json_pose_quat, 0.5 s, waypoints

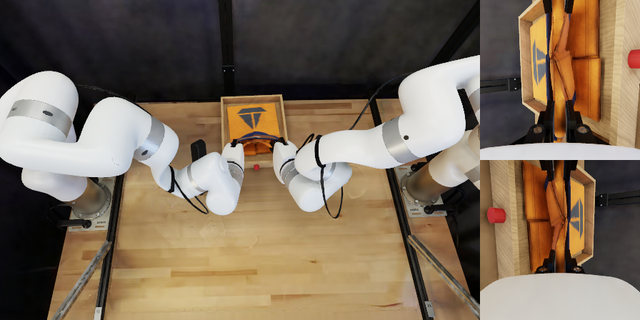R 136 -62 80, 80 19 -56, 57 0 82, 12. L 137 58 78, 80 -17 -57, -58 0 -82, 12. Camera -327 70 964, 43 -2 -90, -4 -100 0
{"right": {"position": [0.136, -0.062, 0.080], "rotation": [0.266, 0.595, 0.655, 0.383], "gripper": 0.012}, "left": {"position": [0.137, 0.058, 0.078], "rotation": [0.270, -0.598, 0.653, -0.378], "gripper": 0.012}}

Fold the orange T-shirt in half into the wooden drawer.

{"right": {"gripper": 0.037}, "left": {"position": [0.137, 0.058, 0.077], "rotation": [0.270, -0.598, 0.653, -0.377], "gripper": 0.037}}
